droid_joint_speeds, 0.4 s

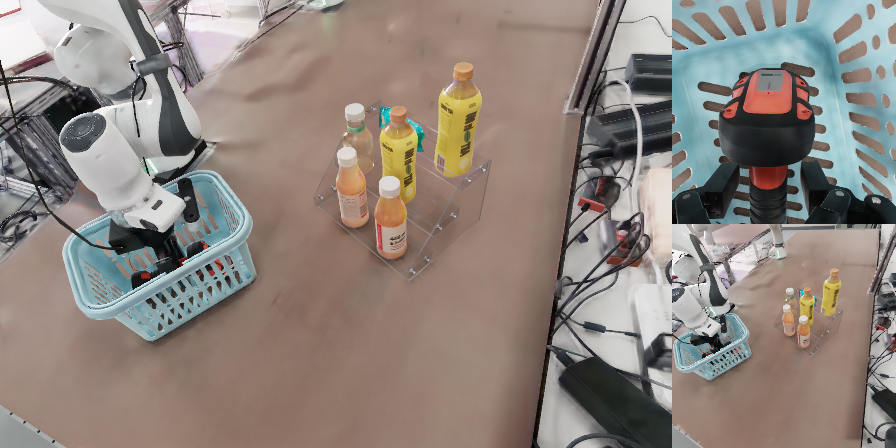R joints 8 11 -51 -149 22 155 -107, 298 -320 56, 1 1 -100, 70 -71 0, 52. Camera 867 -620 748, -34 56 -76, 91 39 -12

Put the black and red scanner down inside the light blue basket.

[0.22, -0.29, -0.31, -0.03, -0.56, -0.12, 0.40, 0.19]
